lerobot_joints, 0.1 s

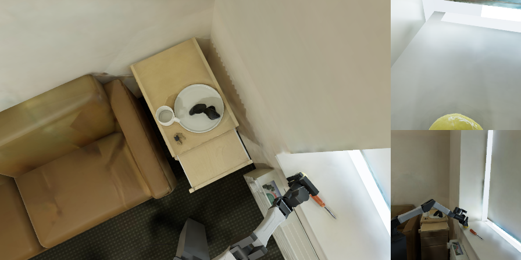R joints -27 159 124 6 -1 -1, 617 -316 75, 79 -39 -49, -44 -90 1, 60. Camera 465 198 1503, 11 5 -99, 42 -91 0
{"j1.pos": -27.3, "j2.pos": 158.5, "j3.pos": 123.9, "j4.pos": 5.5, "j5.pos": -1.1, "j6.pos": -0.8, "grip.pos": 81}

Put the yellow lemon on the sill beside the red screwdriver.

{"j1.pos": -28.3, "j2.pos": 159.4, "j3.pos": 124.1, "j4.pos": 8.0, "j5.pos": -0.2, "j6.pos": -0.3, "grip.pos": 26}
